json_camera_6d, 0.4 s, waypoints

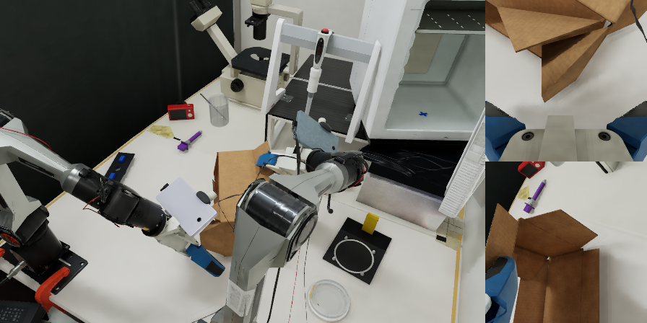R 53 2 943, -51 -9 85, 77 40 50, 2. L -92 212 891, 51 40 76, 61 46 -65, 0. Camera 820, -1 -72 -69
{"right": {"position": [0.053, 0.002, 0.943], "rotation": [0.389, -0.911, 0.140, 0.766, 0.404, 0.501], "gripper": 0.002}, "left": {"position": [-0.092, 0.212, 0.891], "rotation": [0.608, -0.794, 0.005, 0.607, 0.461, -0.647], "gripper": 0.000}}

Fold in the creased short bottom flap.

{"right": {"position": [0.053, 0.002, 0.943], "rotation": [0.389, -0.911, 0.140, 0.766, 0.404, 0.501], "gripper": 0.000}, "left": {"position": [-0.074, 0.183, 0.932], "rotation": [0.575, -0.818, -0.012, 0.565, 0.408, -0.718], "gripper": 0.000}}
